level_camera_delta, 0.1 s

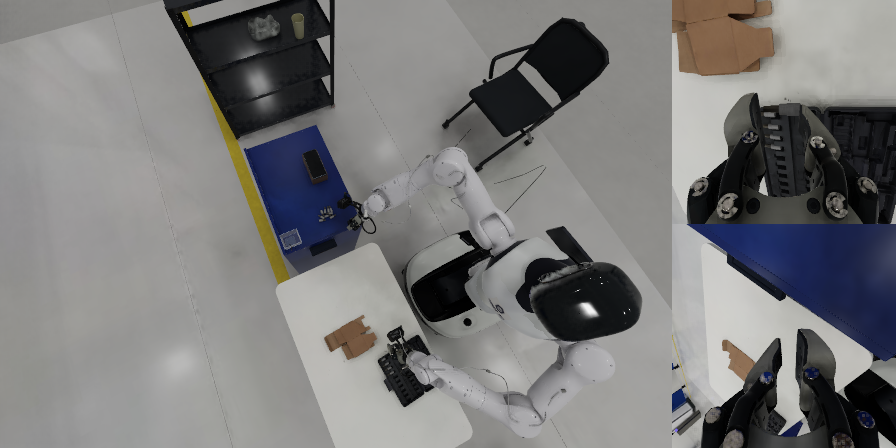R 70 1318 403, -49 84 -24, 57 52 64, 13. L 260 1413 -133, -37 90 23, 88 26 40, 31. Camera 1531, 0 95 30, 100 0 0

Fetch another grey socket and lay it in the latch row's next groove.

R480500523507514493499 L504511466492494494490
